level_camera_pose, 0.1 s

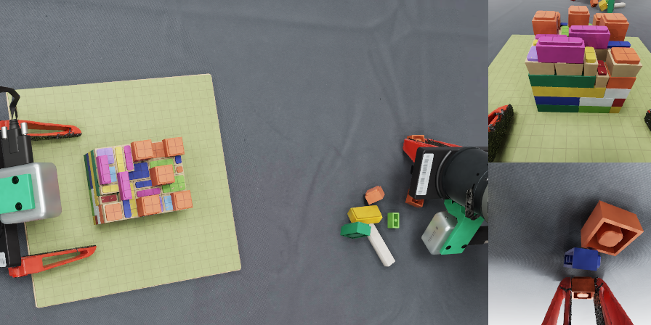R 500 688 123, -3 91 42, -100 0 -6, 16. L 130 695 60, 93 34 15, 16 0 -99, 98. Camera 704, 39 91 12, 92 -39 0
R625672281497591542400500494016 L532674265593534515516500401098

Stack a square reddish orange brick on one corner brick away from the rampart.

R625672281497591542400500494000 L532675264592535515516500401098
